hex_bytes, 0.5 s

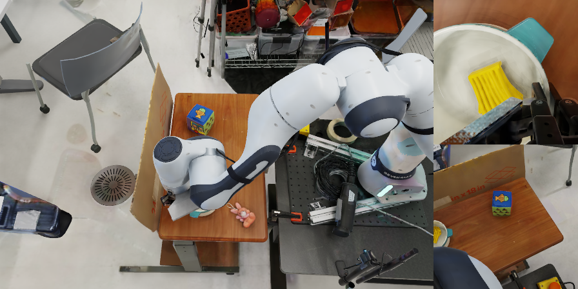R -110 1032 419, 2 100 2, -88 3 -47, 7. Camera 1081, 0 85 52, 100 1 0

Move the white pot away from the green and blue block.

80F84A70C8057F5800FFD
